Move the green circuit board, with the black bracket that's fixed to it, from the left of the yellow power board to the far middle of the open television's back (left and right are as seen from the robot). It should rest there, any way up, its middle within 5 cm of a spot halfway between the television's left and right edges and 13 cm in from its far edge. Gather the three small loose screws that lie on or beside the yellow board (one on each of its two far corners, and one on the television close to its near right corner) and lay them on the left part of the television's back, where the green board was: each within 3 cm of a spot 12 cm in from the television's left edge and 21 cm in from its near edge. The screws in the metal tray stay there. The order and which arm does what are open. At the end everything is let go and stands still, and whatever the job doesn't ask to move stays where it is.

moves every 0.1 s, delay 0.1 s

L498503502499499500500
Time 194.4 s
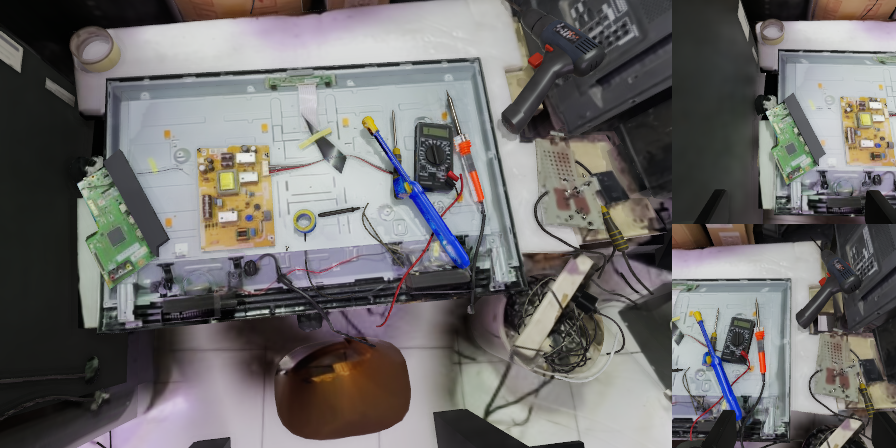C576 R593562276495587549599500511087 L416565257497588548599497511088

L493511510497498498500
L486525521494495497500
L481540533492492496500
L481554542489489497500
L485568550488488497500
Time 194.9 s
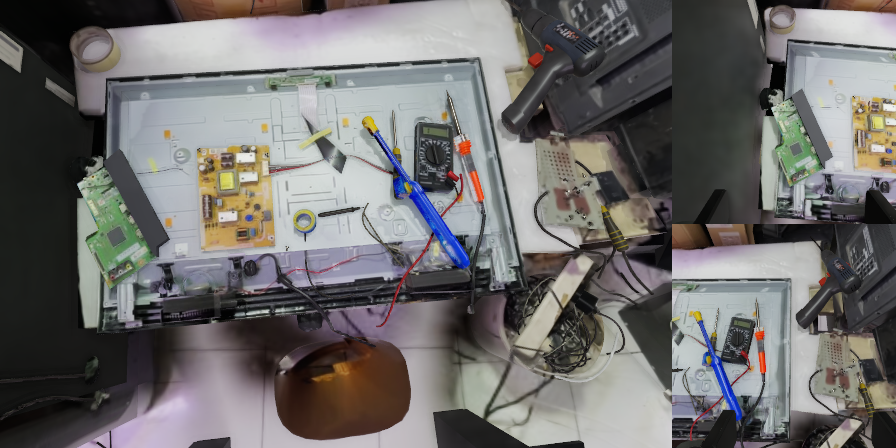C576 R593562276495587549599500511087 L411575265497591541598495518088

L492580556487487499500
L501590557487486501500
L512596555488485503500
L521598549489486505500
L527594541492487507500
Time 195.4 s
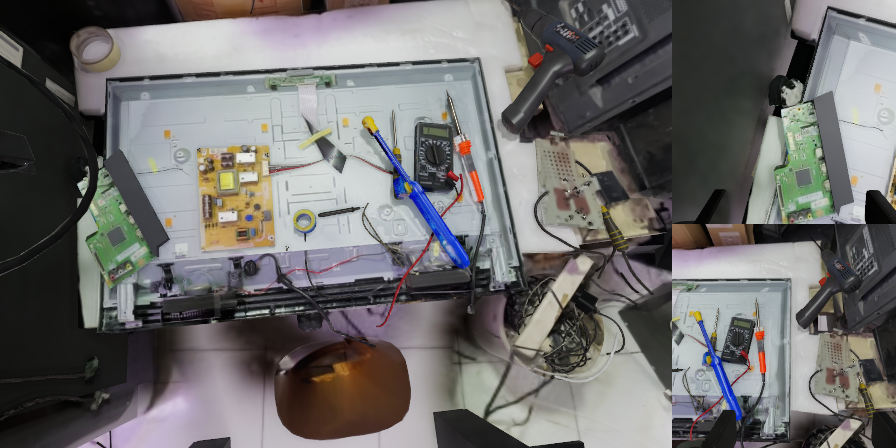C576 R593562276495587549599500511087 L410613289489597522592501539088

L530586531493489508500
L529574521496491507500
L525557513497493506500
L516536507499496504500
L508516503
